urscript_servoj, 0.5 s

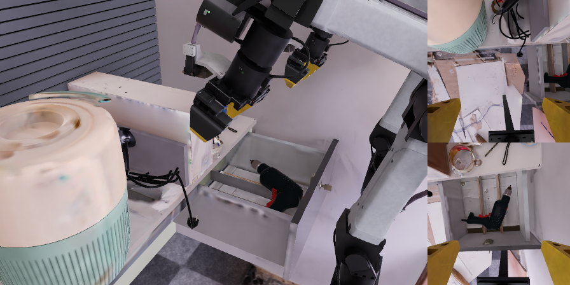R joints -9 76 79 -73 -5 -3, 280 -235 231, 35 5 -94, -7 -99 -8, 94. L joints 12 77 97 -84 7 13, 272 249 314, 46 -1 -89, -3 -100 0, 94. Camera 16 721 591, 42 -75 -51, -87 -49 0
servoj([-0.1573, 1.3321, 1.3847, -1.2810, -0.0948, -0.0459]) # right
rq_move(0) # right
servoj([0.2069, 1.3360, 1.7013, -1.4718, 0.1173, 0.2197]) # left
rq_move(0) # left

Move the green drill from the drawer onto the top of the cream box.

servoj([-0.1225, 1.4159, 1.1919, -1.1237, -0.1089, 0.1028]) # right
